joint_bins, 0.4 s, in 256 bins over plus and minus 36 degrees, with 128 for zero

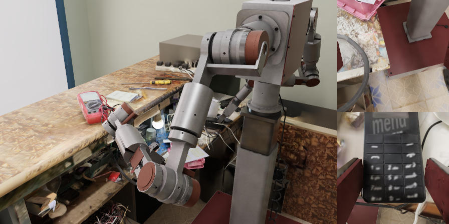R joints 89 -55 -114 -109 20 61 23, 323 -343 51, 52 11 -85, 17 -98 -2, 48. L joints -83 -46 113 -118 -76 76 74, 286 343 150, -16 -65 -74, -97 24 0, 84. Camera -296 1150 824, 50 -76 -42, -83 -55 0

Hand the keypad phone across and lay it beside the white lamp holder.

131 113 151 106 199 197 76 111 128 128 128 128 128 128 128 255
